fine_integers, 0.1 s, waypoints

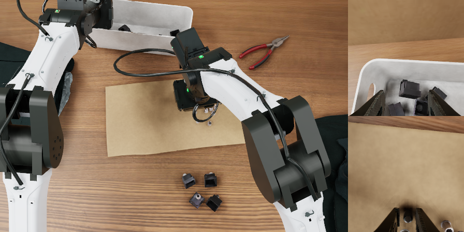R 456 -32 22, 22 9 -97, 22 -98 -4, 18. L 659 199 113, 73 -5 -68, -8 -100 0, 41. Camera 6 -7 910, 42 2 -91, 1 -100 -2
45558,-3183,2161,-30375,-3251,-3526,1820,65933,19859,11317,28529,-1085,12395,4081

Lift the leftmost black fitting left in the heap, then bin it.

45521,-3201,2138,-30423,-3184,-3425,1759,65933,19859,12317,28454,-1228,12422,4130
